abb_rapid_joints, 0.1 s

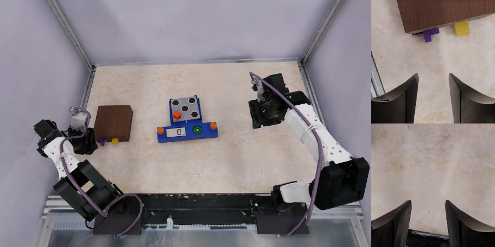R joints 13 76 67 -57 1 1, 275 -244 170, 40 9 -91, 22 -98 0, 44. L joints 46 69 47 -46 33 51, 219 434 114, 60 -15 -79, -20 -98 4, 41. Camera -169 10 967, 49 4 -87, 0 -100 -4
T_ROB_R: MoveAbsJ [13.4,75.6,67.3,-56.7,1.0,0.8], vmax, fine, tool0;
T_ROB_R: g_MoveTo 43.9;
T_ROB_L: MoveAbsJ [45.7,69.2,47.1,-46.2,33.1,50.5], vmax, fine, tool0;
T_ROB_L: g_MoveTo 40.8;

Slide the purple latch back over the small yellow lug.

T_ROB_R: g_MoveTo 44.2;
T_ROB_L: MoveAbsJ [46.5,68.4,48.0,-46.3,33.8,51.7], vmax, fine, tool0;
T_ROB_L: g_MoveTo 40.3;
